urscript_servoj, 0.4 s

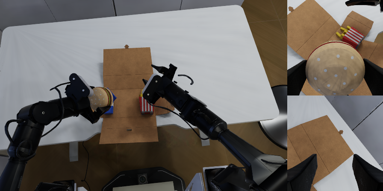R joints 32 80 -49 -32 -2 -3, 362 -62 184, 76 47 -44, 64 -56 52, 54. L joints -12 69 -58 -38 53 57, 279 116 198, 41 -54 -73, -80 -60 -1, 82. Camera 31 -22 854, 36 -2 -93, -7 -100 -1
servoj([0.5502, 1.4014, -0.8474, -0.5573, -0.0300, -0.0491]) # right
rq_move(116) # right
servoj([-0.2019, 1.2105, -1.0100, -0.6718, 0.9220, 0.9954]) # left
rq_move(46) # left

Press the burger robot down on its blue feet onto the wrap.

servoj([0.5240, 1.3948, -0.9159, -0.0608, 0.2754, -0.2970]) # right
rq_move(117) # right
servoj([-0.4054, 1.3690, -1.1248, -0.3723, 1.0025, 0.8753]) # left
rq_move(149) # left
